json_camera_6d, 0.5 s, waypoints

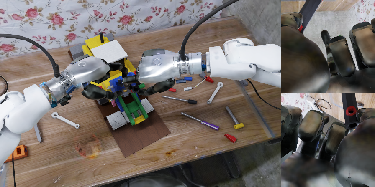R -14 -10 696, -52 60 61, 85 46 26, 20, tips 53 -139 240, 53 -170 241, 48 -134 149, 70 -130 139, 78 -143 115. L -59 -26 707, 65 27 71, 22 -96 16, 38, tips -28 133 240, -28 180 241, -7 147 143, 14 148 139, 24 161 123. Camera 893, 0 -56 -83
{"right": {"position": [-0.014, -0.010, 0.696], "rotation": [0.126, -0.651, 0.748, 0.846, 0.465, 0.262], "gripper": 0.020, "thumb": [0.053, -0.139, 0.240], "index": [0.053, -0.170, 0.241], "middle": [0.048, -0.134, 0.149], "ring": [0.070, -0.130, 0.139], "little": [0.078, -0.143, 0.115]}, "left": {"position": [-0.059, -0.026, 0.707], "rotation": [-0.725, -0.051, 0.687, 0.221, -0.962, 0.162], "gripper": 0.038, "thumb": [-0.028, 0.133, 0.240], "index": [-0.028, 0.180, 0.241], "middle": [-0.007, 0.147, 0.143], "ring": [0.014, 0.148, 0.139], "little": [0.024, 0.161, 0.123]}}

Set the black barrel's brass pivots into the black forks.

{"right": {"position": [-0.015, -0.010, 0.696], "rotation": [0.125, -0.651, 0.748, 0.846, 0.464, 0.262], "gripper": 0.000, "thumb": [0.053, -0.139, 0.240], "index": [0.053, -0.170, 0.241], "middle": [0.048, -0.134, 0.149], "ring": [0.070, -0.130, 0.139], "little": [0.078, -0.143, 0.115]}, "left": {"position": [-0.026, -0.013, 0.741], "rotation": [-0.719, -0.059, 0.692, 0.231, -0.960, 0.158], "gripper": 0.041, "thumb": [-0.028, 0.133, 0.240], "index": [-0.028, 0.180, 0.240], "middle": [-0.007, 0.148, 0.143], "ring": [0.014, 0.148, 0.139], "little": [0.024, 0.161, 0.123]}}
